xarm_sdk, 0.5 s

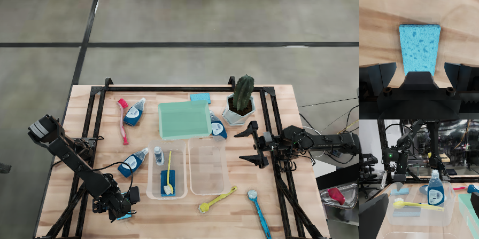R -23 -215 211, -11 99 3, 99 12 -4, 80. L -227 263 40, -24 -5 -97, 24 -97 -1, 79. Camera -297 13 1043, 42 0 -91, 0 -100 0
right.set_servo_cartesian([-23.4, -214.8, 210.6, -47.8, -87.0, -35.6])
right.set_gripper_position(850)
left.set_servo_cartesian([-227.2, 263.4, 40.4, -179.7, 14.2, 14.1])
left.set_gripper_position(842)

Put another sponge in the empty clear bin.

right.set_servo_cartesian([-23.4, -214.8, 210.5, -47.9, -87.0, -35.4])
left.set_servo_cartesian([-226.0, 265.1, 22.0, -179.7, 14.2, 14.3])
left.set_gripper_position(848)
